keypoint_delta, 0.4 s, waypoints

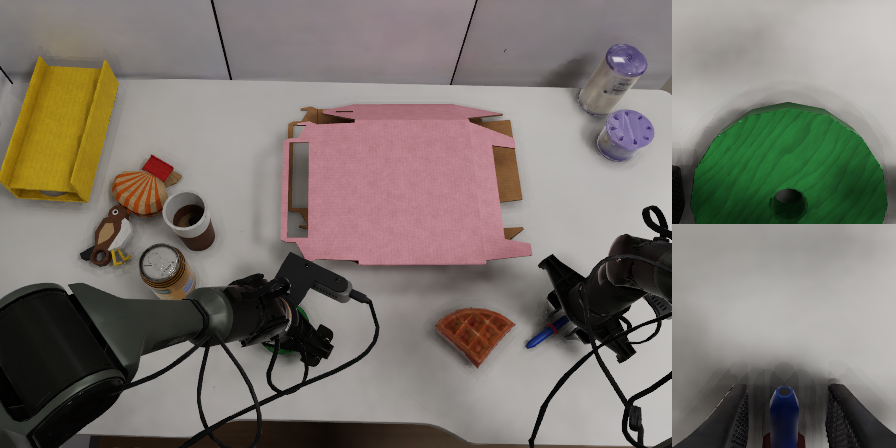R 344 848 219, -4 100 -4, 56 -1 -83, 32. L -66 848 210, 8 98 16, 87 1 -49, 95. Camera 863, 1 91 40, 100 -1 0

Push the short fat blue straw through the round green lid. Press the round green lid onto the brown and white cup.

R498501497518500476482501530 L498501500475499513526501484
